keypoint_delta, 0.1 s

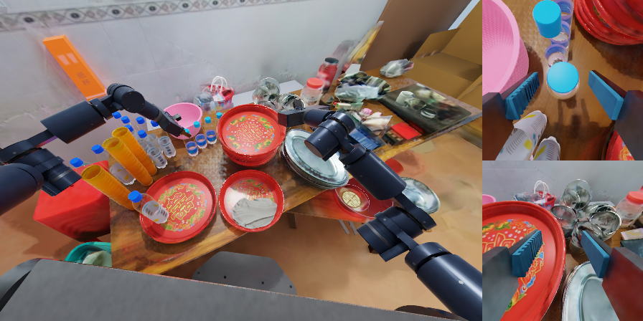R 196 430 589, -21 50 84, 97 -2 26, 45. L -272 548 596, 39 85 34, 66 0 -75, 57. Base. Head 7 53. Camera 715, 0 79 61, 100 0 0

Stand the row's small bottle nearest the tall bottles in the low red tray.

R500500500504500502496500499 L499497501472501533529500469 B500500500 E500500
